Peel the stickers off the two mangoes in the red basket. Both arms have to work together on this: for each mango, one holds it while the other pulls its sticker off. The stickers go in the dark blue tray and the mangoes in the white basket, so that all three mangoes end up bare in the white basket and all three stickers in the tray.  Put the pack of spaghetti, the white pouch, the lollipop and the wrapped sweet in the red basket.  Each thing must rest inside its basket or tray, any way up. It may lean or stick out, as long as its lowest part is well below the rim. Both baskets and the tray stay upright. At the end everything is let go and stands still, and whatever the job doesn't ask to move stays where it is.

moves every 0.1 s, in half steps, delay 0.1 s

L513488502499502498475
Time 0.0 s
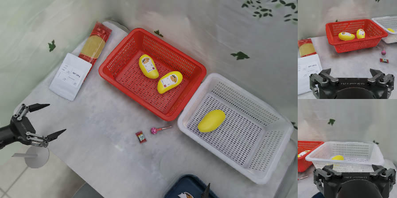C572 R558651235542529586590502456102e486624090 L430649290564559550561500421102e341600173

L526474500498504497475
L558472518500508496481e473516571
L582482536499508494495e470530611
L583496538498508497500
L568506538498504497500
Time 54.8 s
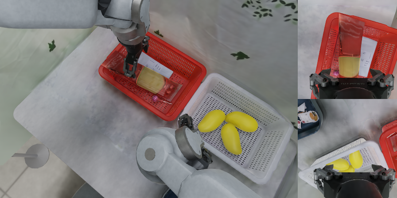C572 R541649273545586524458497591101e565544201 L494650334511599505538491592101e425520287

done
